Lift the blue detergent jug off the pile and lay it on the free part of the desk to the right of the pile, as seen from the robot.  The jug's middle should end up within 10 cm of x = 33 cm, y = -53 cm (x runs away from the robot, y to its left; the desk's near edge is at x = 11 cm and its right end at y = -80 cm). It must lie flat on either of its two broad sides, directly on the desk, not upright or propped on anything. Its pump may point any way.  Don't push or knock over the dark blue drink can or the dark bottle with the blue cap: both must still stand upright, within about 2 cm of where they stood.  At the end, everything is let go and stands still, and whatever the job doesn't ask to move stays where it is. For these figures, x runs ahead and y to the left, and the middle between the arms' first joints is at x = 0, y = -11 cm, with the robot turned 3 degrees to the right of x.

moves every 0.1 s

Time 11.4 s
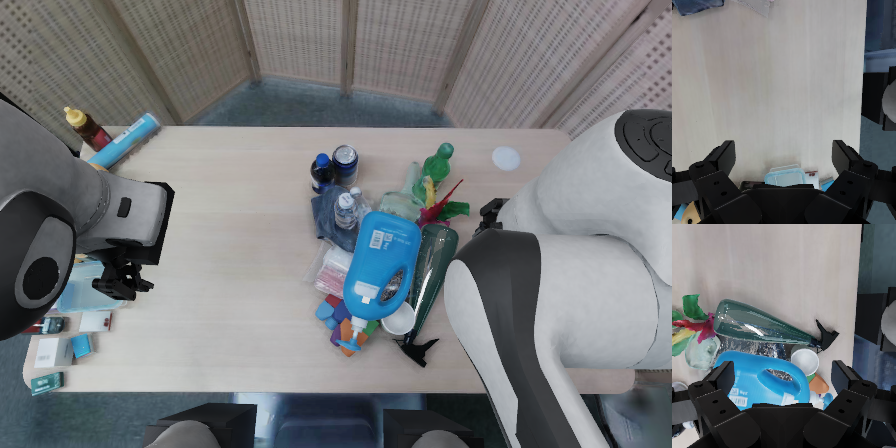C570 R554635284501600499497499400085e551551165 L432635288501600500494500400085e425551169

R490505497500494501469
R481510494499487501469
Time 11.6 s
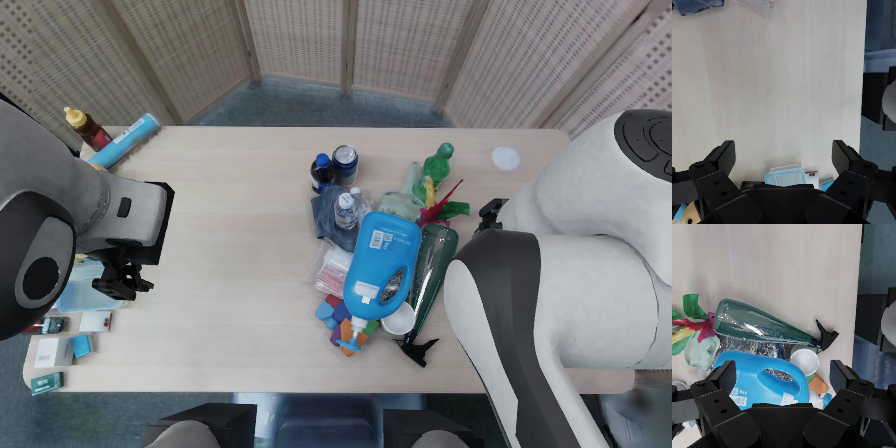C570 R554635284501600499497499400082e551551165 L432635288501600500494500400085e425551169

R470516491499480502472
R463521488498475503481
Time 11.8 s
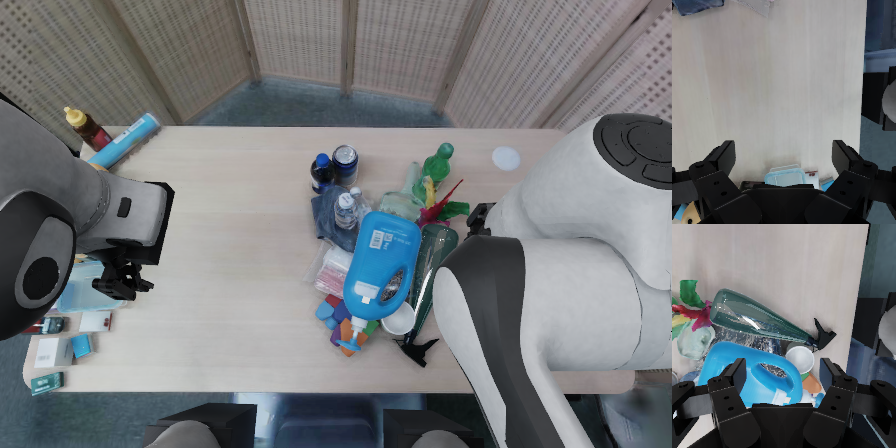C570 R550636283501600498509498400060e552551165 L432635288501600500494500400085e425551169

R461523488498473504490
R461523488499472504500
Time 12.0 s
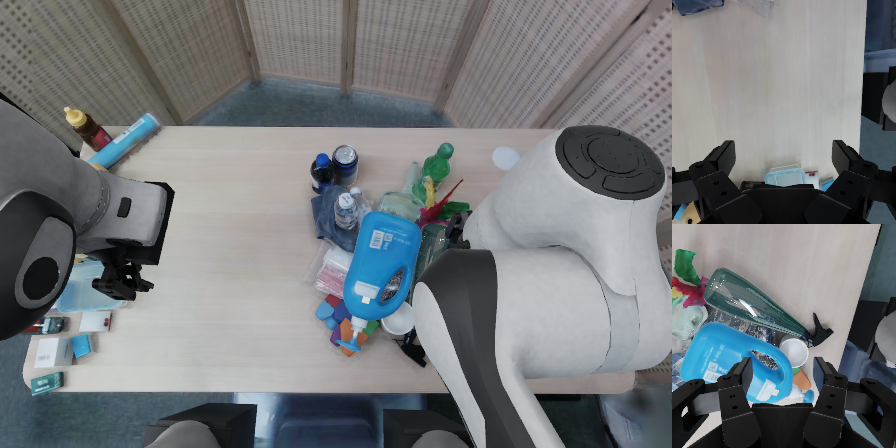C570 R545639281500600497522497403054e554551165 L432635288501600500494500400085e425551169

R463522488499472504500
R464522488498472505500
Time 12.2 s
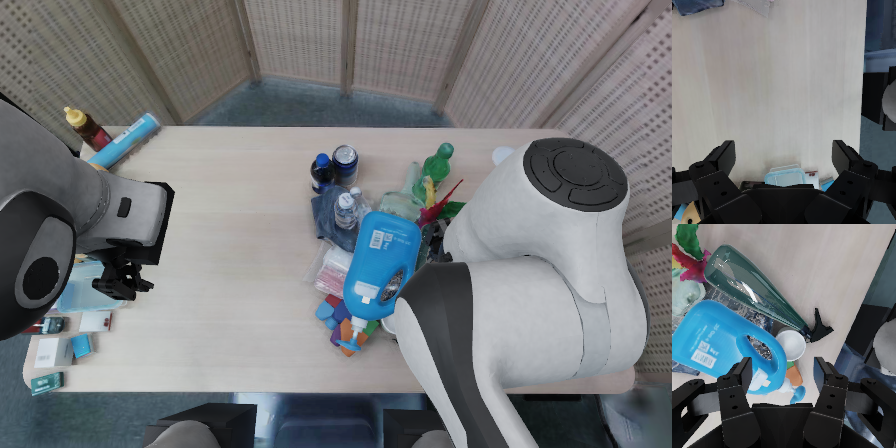C570 R540642280499600496536497407055e556551166 L432635288501600500494500400085e425551169

R466522489498472505500
R467523490498472505500
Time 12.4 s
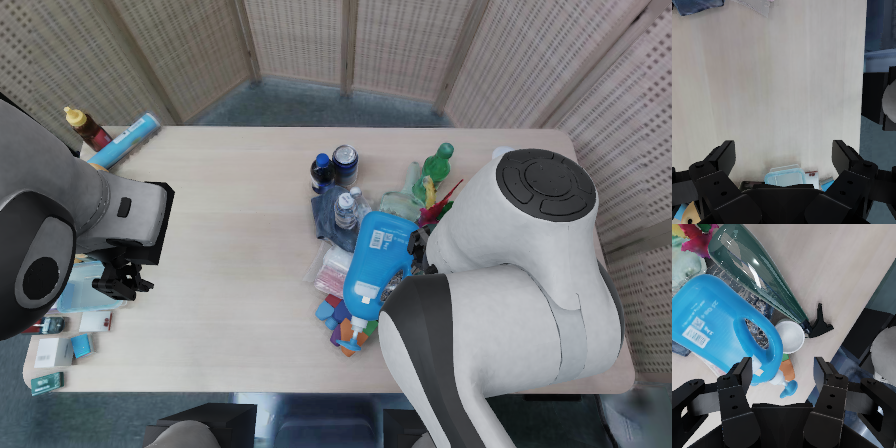C570 R536644278499600496546497411055e558551166 L432635288501600500494500400085e425551169

R468524490498472505500
R468525490497472505500
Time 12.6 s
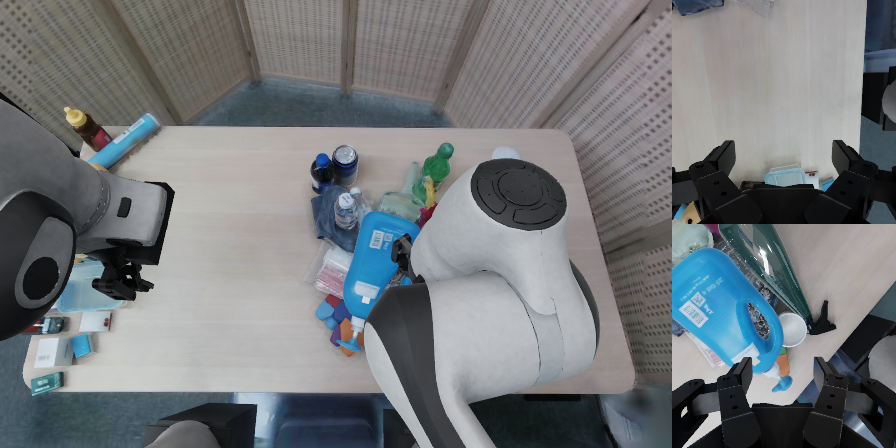C570 R531647277498600494561497421055e560551168 L432635288501600500494500400085e425551169

R468527490497472505500
R468528490497472505500
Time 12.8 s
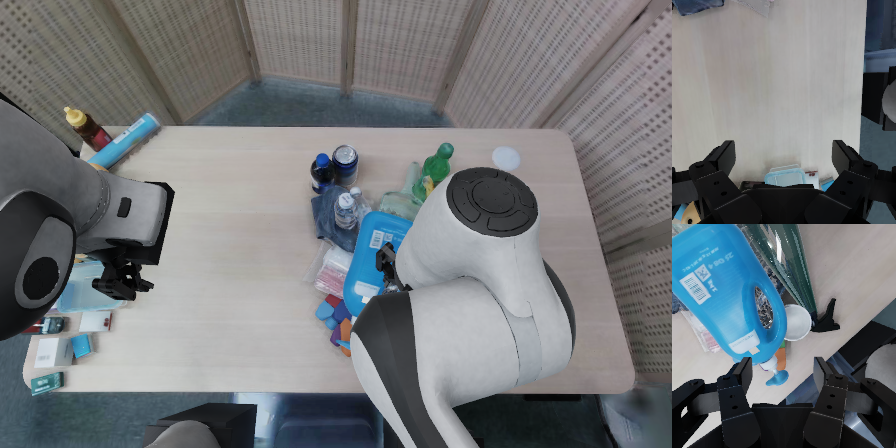C570 R528649276498600493569497427055e561550169 L432635288501600500494500400085e425551169

R469530490497472505500
R470532490497472504500
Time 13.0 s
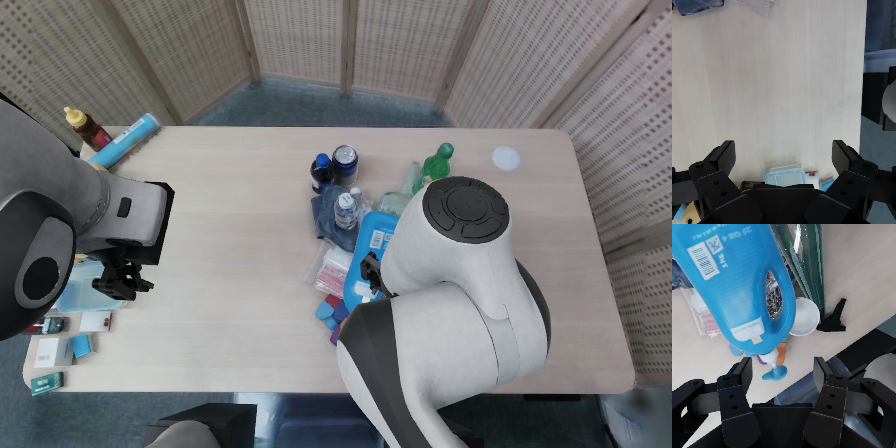C570 R522653274497600492581498441055e562549173 L432635288501600500494500400085e425551169

R472534489496472504500
R475534490496474504500
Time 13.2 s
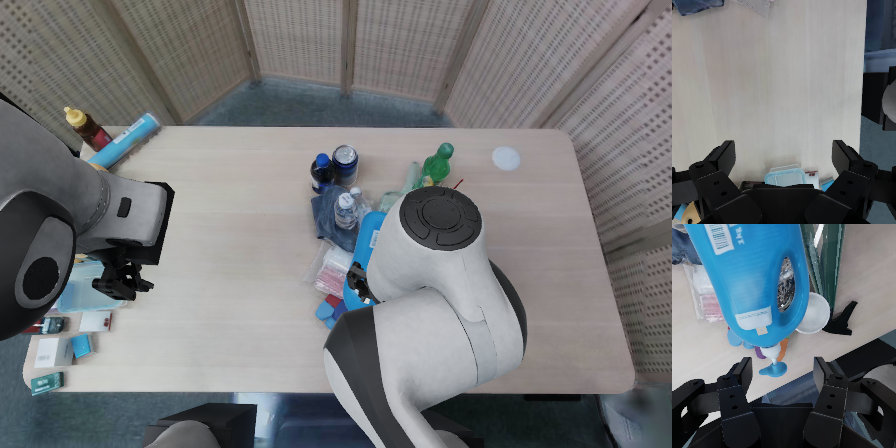C570 R519658273497600490588498453055e562548176 L432635288501600500494500400085e425551169

R480530492497480504500
R485527494497485504500
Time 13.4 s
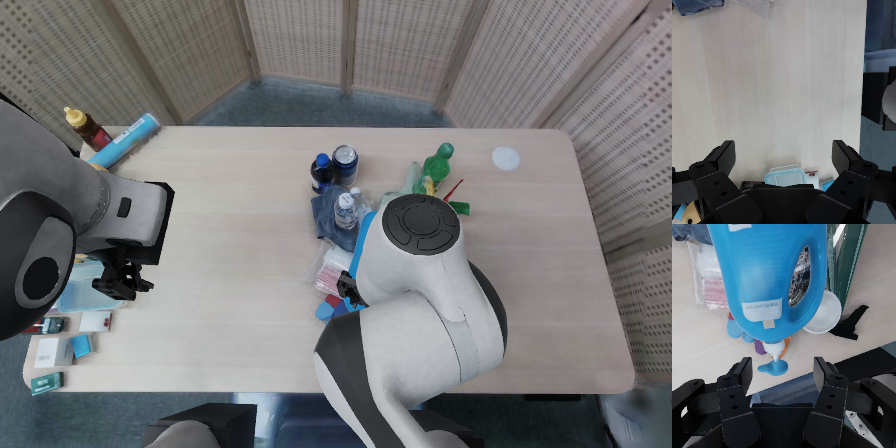C570 R516661272497599489593498462055e562547180 L432635288501600500494500400085e425551169

R488524495498489503500
R490522495498491503500
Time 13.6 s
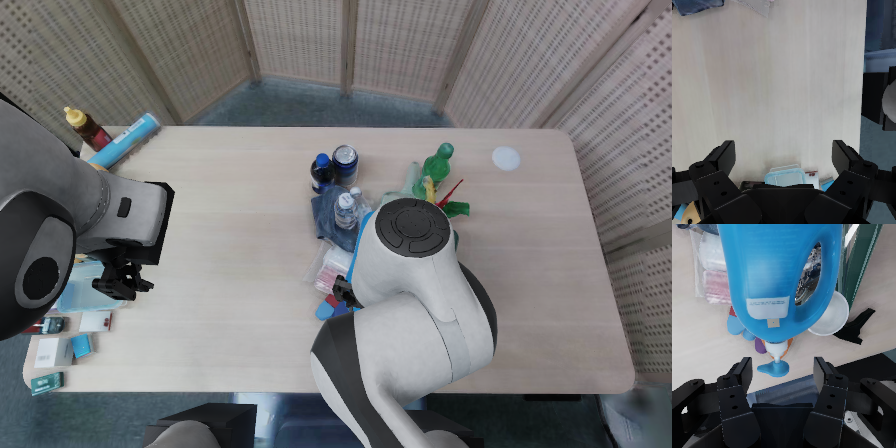C570 R515664271497599488594499467055e562546182 L432635288501600500494500400085e425551169

R491519495498492502500
R492517495498494502500
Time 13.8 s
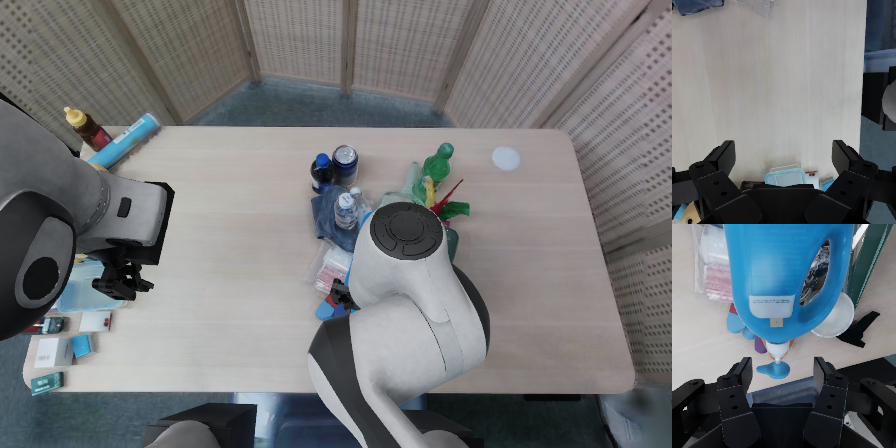C570 R514666271498599488596499471055e561545184 L432635288501600500494500400085e425551169

R494516495498496502500
R495515496499498502500
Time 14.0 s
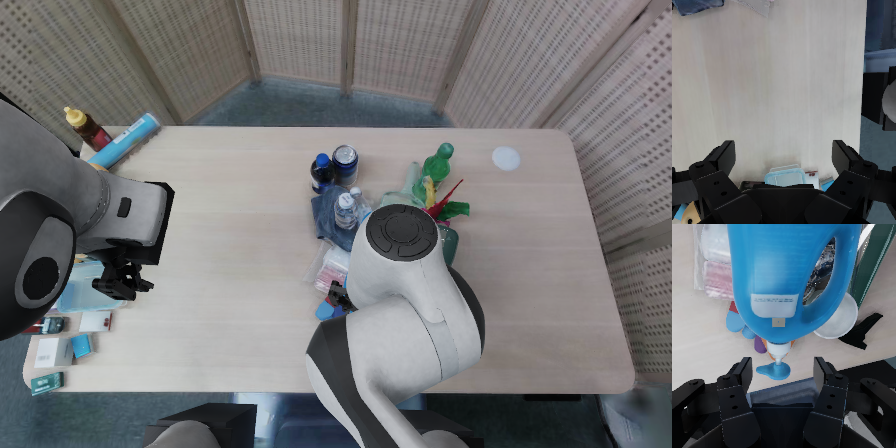C570 R514667271498599488596499472055e561545185 L432635288501600500494500400085e425551169

R495516496
R495515496
